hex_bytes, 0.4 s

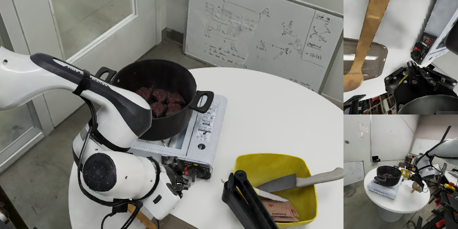R 35 859 543, 48 77 41, 7 -50 86, 1. Camera 941, 0 74 67, 100 0 0

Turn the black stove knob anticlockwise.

7FD7F481D7FD80D801FF1
